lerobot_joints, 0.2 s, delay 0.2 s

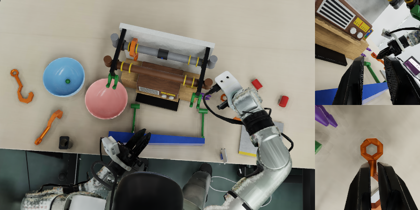R joints -91 -55 87 23 67 61 27, 349 -194 54, 22 7 -97, 66 -75 9, 9. L joints 0 56 -66 -32 -53 -47 15, 207 48 117, 85 -52 9, -44 -60 67, 24. Camera 77 -5 940, 26 3 -97, 13 -99 0
{"right_j1.pos": -91.3, "right_j2.pos": -55.5, "right_j3.pos": 86.8, "right_j4.pos": 23.0, "right_j5.pos": 67.1, "right_j6.pos": 60.6, "right_j7.pos": 27.4, "right_grip.pos": 11, "left_j1.pos": 0.4, "left_j2.pos": 56.1, "left_j3.pos": -65.8, "left_j4.pos": -32.1, "left_j5.pos": -52.9, "left_j6.pos": -47.2, "left_j7.pos": 15.2, "left_grip.pos": 29}

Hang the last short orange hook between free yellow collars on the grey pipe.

{"right_j1.pos": -94.5, "right_j2.pos": -62.4, "right_j3.pos": 93.8, "right_j4.pos": 8.9, "right_j5.pos": 53.3, "right_j6.pos": 49.9, "right_j7.pos": 33.6, "right_grip.pos": 0, "left_j1.pos": 0.4, "left_j2.pos": 56.1, "left_j3.pos": -65.8, "left_j4.pos": -32.1, "left_j5.pos": -52.9, "left_j6.pos": -47.2, "left_j7.pos": 15.2, "left_grip.pos": 29}
